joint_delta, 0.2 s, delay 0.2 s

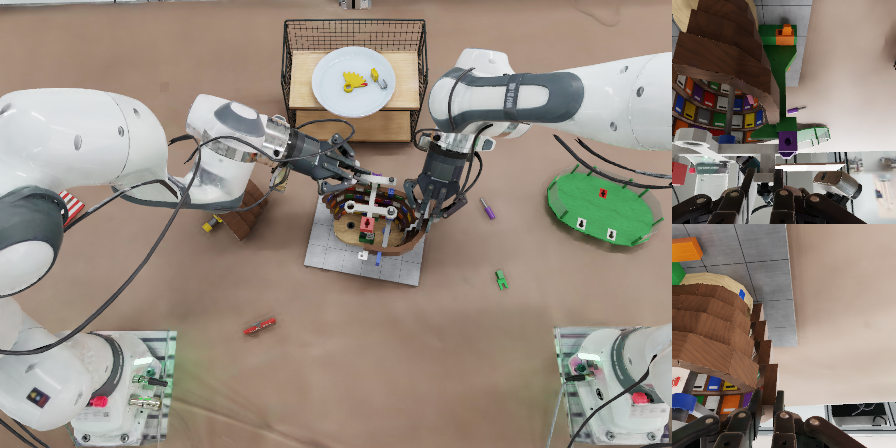R joints 30 18 8 -121 36 109 34, 271 -131 138, -68 21 -70, -28 -96 -1, 12. L joints -34 16 -8 -127 -97 130 -40, 361 -5 187, -18 -87 -46, 98 -20 -1, 14. Camera -41 28 1065, 32 2 -95, -1 -100 -3

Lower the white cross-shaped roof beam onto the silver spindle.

R500500500500500500500489 L501514500505492498514486
